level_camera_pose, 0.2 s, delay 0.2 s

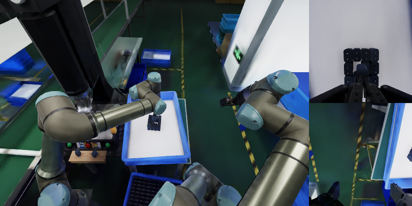R 376 553 485, -2 88 47, -100 -2 1, 88. L -6 812 644, 0 100 -4, -99 0 14, 4. Camera 997, -1 74 67, 100 1 0
R594638371498588547400498501088 L499703411500600496401500514004

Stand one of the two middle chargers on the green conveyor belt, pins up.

L479686407500600497406501535000
